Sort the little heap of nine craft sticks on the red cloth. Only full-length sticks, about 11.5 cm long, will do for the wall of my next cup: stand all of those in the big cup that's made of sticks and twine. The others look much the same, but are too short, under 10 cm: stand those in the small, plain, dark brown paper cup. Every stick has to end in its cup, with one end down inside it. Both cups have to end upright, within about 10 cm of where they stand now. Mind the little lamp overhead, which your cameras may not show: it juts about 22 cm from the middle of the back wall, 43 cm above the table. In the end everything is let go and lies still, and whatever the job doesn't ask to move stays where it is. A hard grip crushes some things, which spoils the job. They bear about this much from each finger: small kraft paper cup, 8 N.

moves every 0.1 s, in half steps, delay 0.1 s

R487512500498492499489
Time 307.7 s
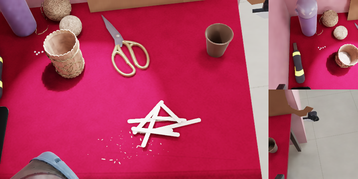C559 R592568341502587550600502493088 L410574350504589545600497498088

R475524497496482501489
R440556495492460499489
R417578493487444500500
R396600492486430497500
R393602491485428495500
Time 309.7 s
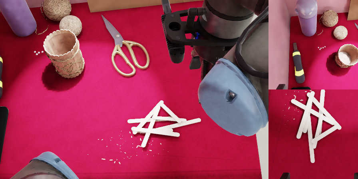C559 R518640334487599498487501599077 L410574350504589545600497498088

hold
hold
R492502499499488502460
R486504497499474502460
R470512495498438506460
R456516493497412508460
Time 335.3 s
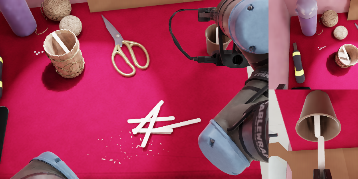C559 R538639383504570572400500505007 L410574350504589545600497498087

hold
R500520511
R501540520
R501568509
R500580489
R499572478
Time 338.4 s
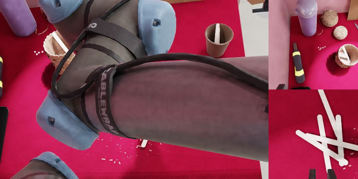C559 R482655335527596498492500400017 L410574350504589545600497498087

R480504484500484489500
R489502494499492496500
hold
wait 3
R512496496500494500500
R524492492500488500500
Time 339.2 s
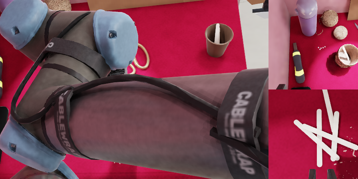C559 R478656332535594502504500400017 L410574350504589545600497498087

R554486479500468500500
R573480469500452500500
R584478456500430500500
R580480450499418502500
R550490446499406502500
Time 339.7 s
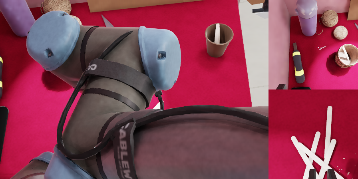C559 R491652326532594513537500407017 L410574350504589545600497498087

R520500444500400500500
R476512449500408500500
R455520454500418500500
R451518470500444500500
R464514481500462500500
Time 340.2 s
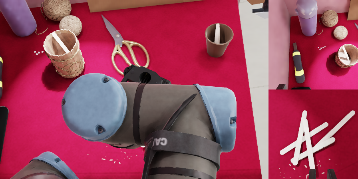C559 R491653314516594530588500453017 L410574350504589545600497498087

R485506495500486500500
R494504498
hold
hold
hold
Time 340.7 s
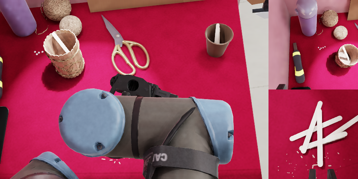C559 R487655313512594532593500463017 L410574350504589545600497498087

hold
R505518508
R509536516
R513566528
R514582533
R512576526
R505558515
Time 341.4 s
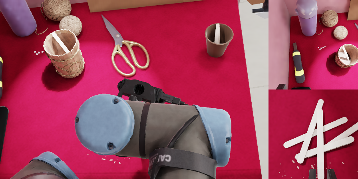C559 R489666317512594532593500463017 L410574350504589545600497498087

R502532505
R501520503
R502506501
hold
hold
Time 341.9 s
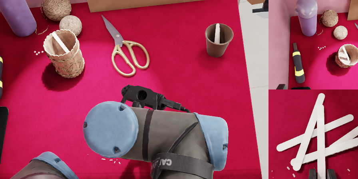C559 R490673319512594532593500463017 L410574350504589545600497498087

hold
R500498500500500500483
R500498500500500500483
R500488500500500500485
R499476502500500500492
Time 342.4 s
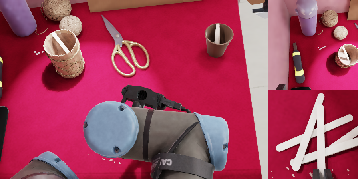C559 R490672318513594532593500463009 L410574350504589545600497498087

R497446497500500500492
R495426492500500500492
R490410481
R488410474
R487430476
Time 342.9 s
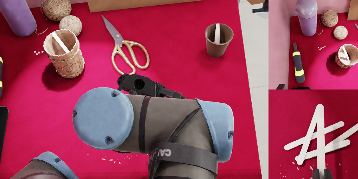C559 R490659317513594532593500463009 L410574350504589545600497498087

R492452482
R495480492
R497490497
hold
hold
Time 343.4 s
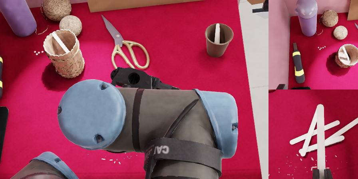C559 R488651314513594532593500463009 L410574350504589545600497498087

hold
R491494507495508502492
R483490517490516505492
R486492516492516504492
R495496507497506501492
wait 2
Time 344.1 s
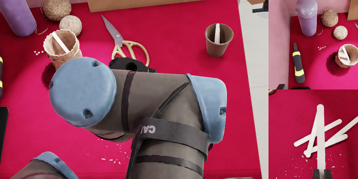C559 R486650316513595527590500456009 L410574350504589545600497498087

hold
hold
R504498508492508504492
R507496517484516509492
R504484542467538522492
R500476559454552532492
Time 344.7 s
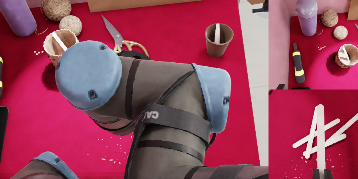C559 R487649318511597520587500451009 L410574350504589545600497498087

R480464580451570542492
R464462583456574546492
R439456586467580545492
R431454585473578545492
R414452586483578541492
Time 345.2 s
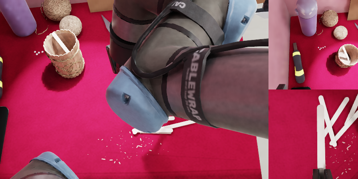C559 R480641335479597489548501412009 L410574350504589545600497498087

R410452584488576540492
R403452584495576537492
R405450585497576537492
R403450586504576536492
R402450583506576536492
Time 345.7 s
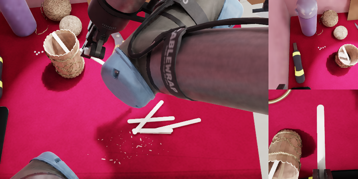C559 R459630354448585506489500401009 L410574350504589545600497498087

R407454579511572534492
R414456577512568530492
R437468556511550521492
R456478539510534514492
R481490517504514506492
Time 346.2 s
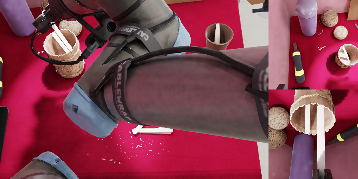C559 R441621370442570541442500419009 L410574350504589545600497498087

R491496507501506503492
hold
hold
hold
R485502512
R471508521
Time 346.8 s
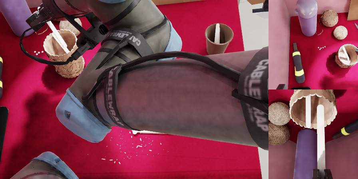C559 R439620372443569545438500421009 L410574350504589545600497498087

R460532528
R463554525
R485580512
R505592498
R519590488
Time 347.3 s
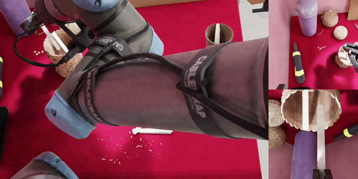C559 R433630376442568545438500421009 L410574350504589545600497498087

R516578486
R513558488
R510546489
R506526494500500500514
R503514497500500500509
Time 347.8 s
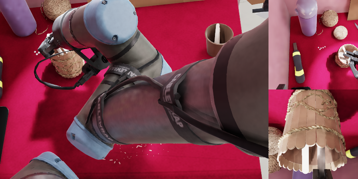C559 R436644374442568545438500421009 L410574350504589545600497498087

R500504500500500500509
hold
hold
hold
R506484496
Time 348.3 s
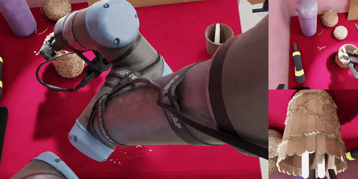C559 R436645373442568545438500421018 L410574350504589545600497498087

R509464493
R530446483496510494500
R545444476491520488500
R574474467478544477500
R590506464468560471500
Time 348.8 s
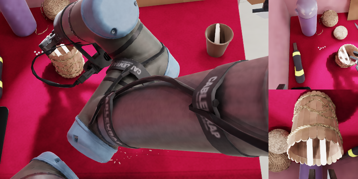C559 R442638370450573546432500427018 L410574350504589545600497498087

R605532462458574470500
R608532460453576472500
R609532459447578481500
R607530458445578487500
R607532456444578495500
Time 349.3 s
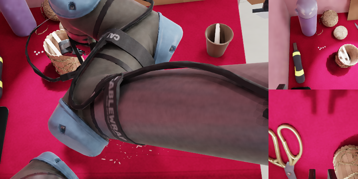C559 R466644361492594532403500475018 L410574350504589545600497498087

R605530457443578498500
R605532457444578507500
R605530457445578512500
R600532458448574520500
R593528461453570523500
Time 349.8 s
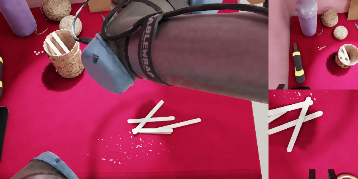C559 R490652351496599489407500536018 L410574350504589545600497498087

R568520471467552520500
R547512481480536514500
R520504492492516505500
R510502497497508503500
hold
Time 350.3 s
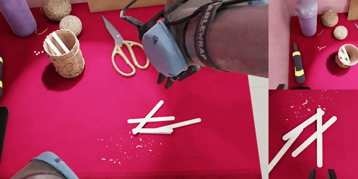C559 R502656346479594474423501564018 L410574350504589545600497498087

hold
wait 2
R494516494
R488534487
R479564475
R477582470
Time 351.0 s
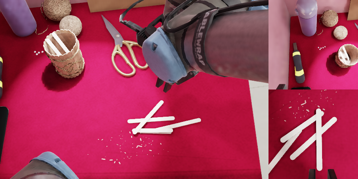C559 R501659345478594474424500565018 L410574350504589545600497498087

R483576477
R491558488
R496532499
R498518499
R498506499
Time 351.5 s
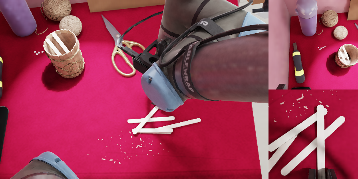C559 R498672341478594474424500565018 L410574350504589545600497498087

hold
hold
hold
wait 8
R500500500500500500483
R500500500500500500483
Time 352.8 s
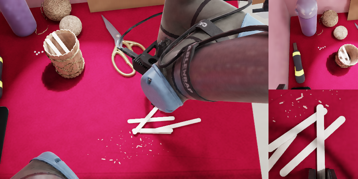C559 R498673341478594474424500565017 L410574350504589545600497498087

R500490500500500500484
R500478500500498500492
R502446505500498500492
R503422510502500501492
R510408519
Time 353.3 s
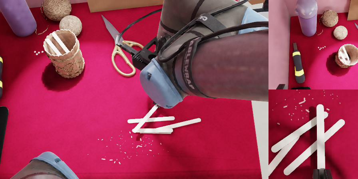C559 R498668341479594473423501564008 L410574350504589545600497498087

R517408523
R517430523
R512450515
R505480508
R502488505
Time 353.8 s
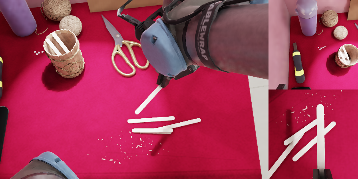C559 R501653345478594474424500565008 L410574350504589545600497498087

R501496503
R501496503
R501496503
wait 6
R490496505504492495492
R479490510509484493492
R467484516515472488492
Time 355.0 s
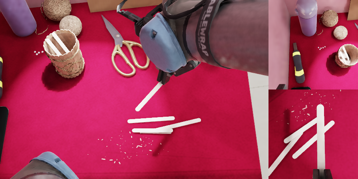C559 R500651346480595475422500563008 L410574350504589545600497498087

R462484516519470488492
R457482518522466487492
R457480518522468487492
R457478518523466489492
R457480518523468489492
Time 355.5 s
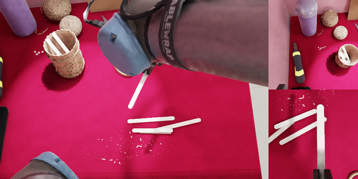C559 R492646350494599487409500542008 L410574350504589545600497498087

R457482518524466492492
R456478522524466492492
R457480518524466494492
R456478520525468496492
R455480518524468498492
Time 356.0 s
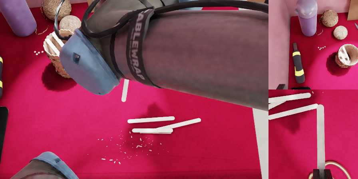C559 R483641355501600506401500517008 L410574350504589545600497498087

R455478520526466499492
R455480518526466499492
R457480518525466501492
R457480518525468503492
R457478518525466503492
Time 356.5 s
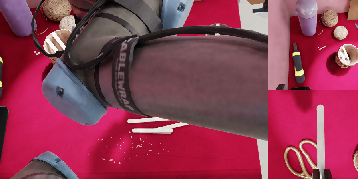C559 R472636360498597526400500491008 L410574350504589545600497498087

R455478518526466505492
R455478518526466505492
R455480518525468507492
R455480518523468506492
R455482518523468508492
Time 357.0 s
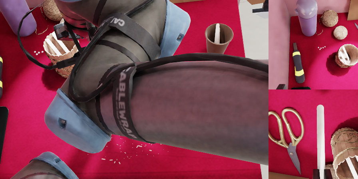C559 R462630364484589542406500465008 L410574350504589545600497498087

R455482518522466510492
R455482518521466512492
R455482518521466512492
R457482518521468514492
R458482517520468516492
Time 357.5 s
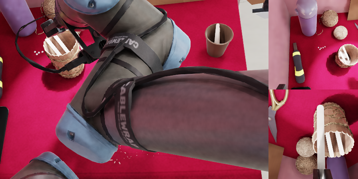C559 R452625369464578551418500442008 L410574350504589545600497498087

R456482516517466517492
R456482516517466517492
R460484515516470514492
R465486513512476513492
R480494508506486506492
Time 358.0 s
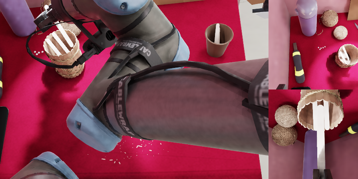C559 R442620372442565549435500424008 L410574350504589545600497498087

R492500504501494503492
hold
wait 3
R486508510
R472514519
R465536526
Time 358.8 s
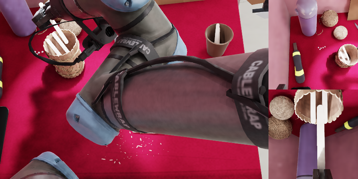C559 R439620374439563548439500421008 L410574350504589545600497498087

R470556523
R492582510
R508592495
R521590484
R518576485
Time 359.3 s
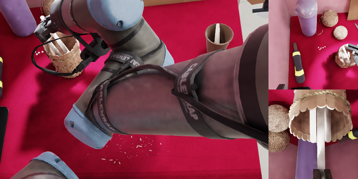C559 R437635377439563548439500421008 L410574350504589545600497498087

R515556488
R512544490
R507524492500500500514
R504512495500500500509
R501502498500500500509
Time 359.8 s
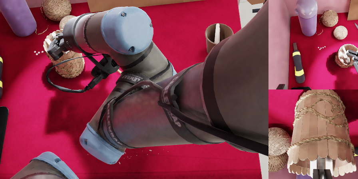C559 R439645375439563548439500421013 L410574350504589545600497498087

hold
hold
hold
R506482494
R512462490
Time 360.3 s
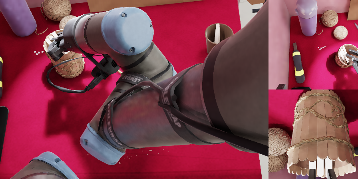C559 R439645374439563548439500421017 L410574350504589545600497498087

R529448472495494492500
R542450460488488485500
R563486433477472464500
R576520419471462451500
R588544404468452437500
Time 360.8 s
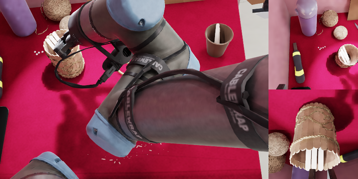C559 R448639365445576535448501415017 L410574350504589545600497498087

R590542405470452436500
R592542404476452432500
R592542404481452429500
R587540408489454432500
R582536415494456434500
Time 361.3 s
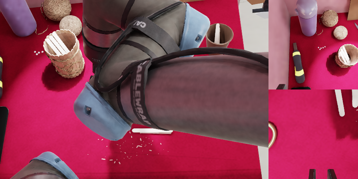C559 R470650343488599502483500401017 L410574350504589545600497498087

R559526438498468452500
R540516459500476466500
R517506483500490487500
R507502492500496494500
hold
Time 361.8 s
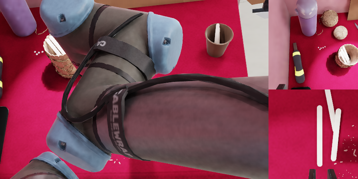C559 R481655332518598501504500400017 L410574350504589545600497498087

hold
hold
hold
R505516491500504500500
R515534482500508500500
R529566468500514500500
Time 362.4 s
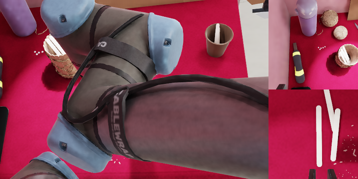C559 R481657331518598501502500400017 L410574350504589545600497498087

R533584461500516500500
R525580471500512500500
R512564485
R503536497
R503520497
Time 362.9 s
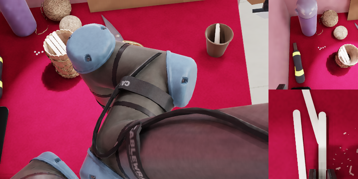C559 R486672326517598499494501400017 L410574350504589545600497498087

R501506498
hold
hold
hold
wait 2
R500500500500500500483
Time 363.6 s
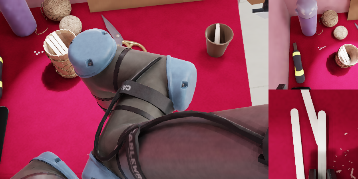C559 R486673325517598499494501400017 L410574350504589545600497498087

R500500500500500500483
R500488500500500500485
R500476500500500500492
R497446501500500500492
R493424502500500500492
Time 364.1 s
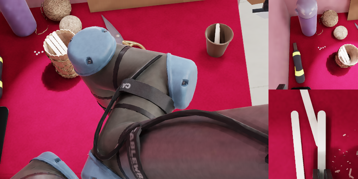C559 R486671325518598499494500400008 L410574350504589545600497498087

R489406502
R485404501
R487426502
R489448502
R495478502
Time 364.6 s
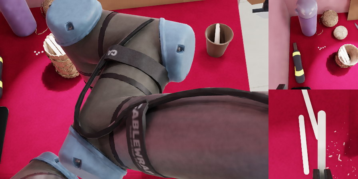C559 R484653326518598499494500400008 L410574350504589545600497498087

R496488501
hold
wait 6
R509496510500508506492
R518494519500516511492
R541490545504532525492
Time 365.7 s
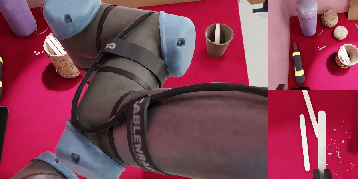C559 R484651326516599499491500400008 L410574350504589545600497498087

R555486560507544532492
R568482576511554540492
R568480576514556539492
R571480579519558537492
R571478579521558535492
